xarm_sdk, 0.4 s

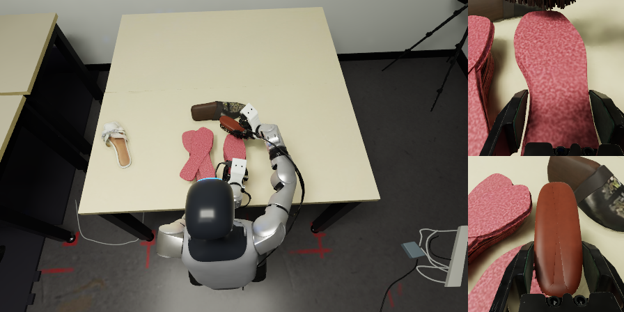R 448 -75 128, 52 67 -53, 77 -64 -7, 43. L 300 -62 83, 88 -8 -47, -16 -98 -13, 59. Camera -139 -43 1031, 46 -1 -89, -5 -100 -1
right.set_servo_cartesian([448.4, -74.7, 128.2, -172.8, -57.9, 44.0])
right.set_gripper_position(444)
left.set_servo_cartesian([300.1, -62.0, 82.8, -164.9, -60.9, -22.5])
left.set_gripper_position(609)

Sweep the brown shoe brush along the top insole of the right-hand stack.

right.set_servo_cartesian([436.7, -90.0, 139.9, -173.2, -58.3, 47.2])
right.set_gripper_position(0)
left.set_servo_cartesian([299.8, -61.9, 83.2, -164.2, -60.9, -23.4])
left.set_gripper_position(463)
